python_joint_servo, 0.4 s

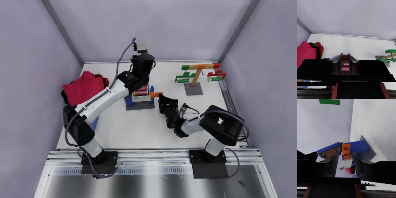R joints 52 97 25 57 48 101, 320 -54 131, 98 7 -17, -17 -1 -98, 50. L joints -44 99 95 -22 -46 -19, 419 59 317, 95 8 -30, 9 -100 1, 18. Camera -114 14 860, 51 1 -86, -1 -100 -2
right.servo_j([0.915, 1.700, 0.439, 0.992, 0.838, 1.764])
right.gripper.move(0.050)
left.servo_j([-0.766, 1.719, 1.650, -0.380, -0.801, -0.327])
left.gripper.move(0.018)

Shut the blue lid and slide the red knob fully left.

right.gripper.move(0.049)
left.servo_j([-0.876, 1.605, 1.475, -0.414, -0.890, -0.451])
left.gripper.move(0.000)
